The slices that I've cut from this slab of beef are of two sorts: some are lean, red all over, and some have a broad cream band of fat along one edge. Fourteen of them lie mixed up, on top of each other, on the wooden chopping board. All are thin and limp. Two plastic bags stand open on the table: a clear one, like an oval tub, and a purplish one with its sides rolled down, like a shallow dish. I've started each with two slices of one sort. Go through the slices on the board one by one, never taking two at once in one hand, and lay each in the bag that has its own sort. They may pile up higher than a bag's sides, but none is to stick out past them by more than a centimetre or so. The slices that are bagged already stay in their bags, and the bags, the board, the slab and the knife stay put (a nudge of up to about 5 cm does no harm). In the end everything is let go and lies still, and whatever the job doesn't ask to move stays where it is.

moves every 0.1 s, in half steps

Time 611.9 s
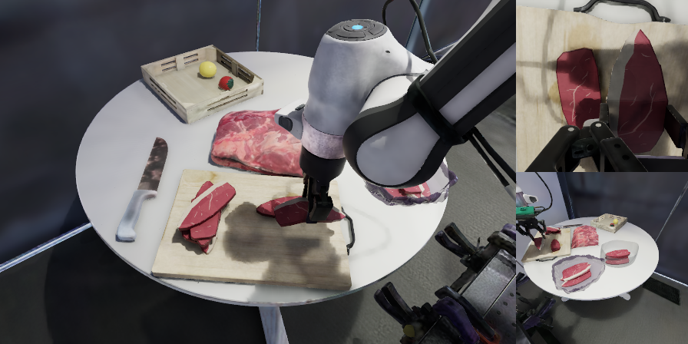C545 R531627354500600502502502400056e602479312

R567436530495548498490
R574454536495552498490
R578466541496554499490
R578478543496556499490
R579486545496556499490
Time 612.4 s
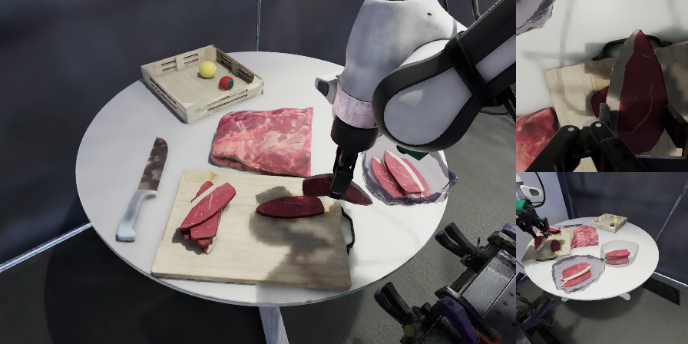C545 R545620363500600502470502405056e610474308

R577490545496556499490
R573492547496556499490
R571494547496556499490
R571494547496556501490
R571494547496556501490
